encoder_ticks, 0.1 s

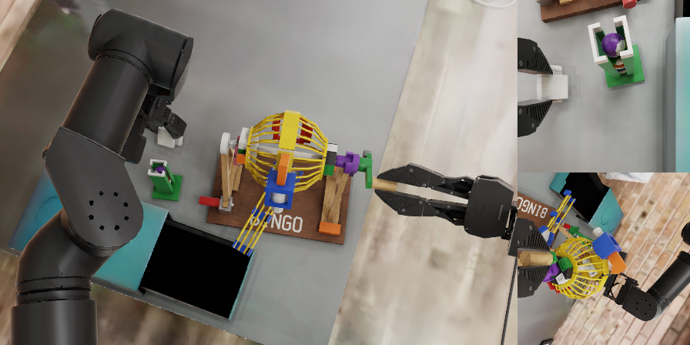R joints 14 -53 -10 -121 -24 -7 57, 409 -154 228, 33 90 -30, 85 -15 50, 17. L joints -96 7 -121 -24 -75 -73 15, 585 216 52, 12 -9 -99, 32 94 -4, 32. Camera 154 42 1013, 33 0 -94, -1 -100 0
2210,1440,1934,676,1774,1963,2694,17,951,2133,667,1776,1189,1214,2215,32

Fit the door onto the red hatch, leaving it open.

2226,1452,1938,681,1790,1943,2691,11,935,2140,673,1763,1195,1204,2206,0
